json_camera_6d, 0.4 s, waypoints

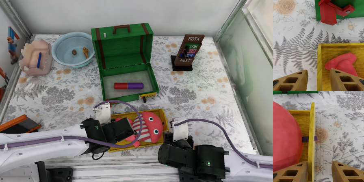R 140 168 636, -14 -28 95, 99 -11 11, 29. L -127 134 649, -14 -11 98, 99 -11 12, 27. Camera 702, 6 -48 -88
{"right": {"position": [0.140, 0.168, 0.636], "rotation": [-0.075, -0.952, -0.296, 0.987, -0.114, 0.114], "gripper": 0.029}, "left": {"position": [-0.127, 0.134, 0.649], "rotation": [-0.092, -0.989, -0.120, 0.986, -0.107, 0.125], "gripper": 0.027}}

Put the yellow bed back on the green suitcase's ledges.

{"right": {"position": [0.134, 0.167, 0.636], "rotation": [-0.066, -0.955, -0.288, 0.984, -0.110, 0.139], "gripper": 0.028}, "left": {"position": [-0.127, 0.133, 0.649], "rotation": [-0.089, -0.989, -0.120, 0.987, -0.104, 0.124], "gripper": 0.027}}
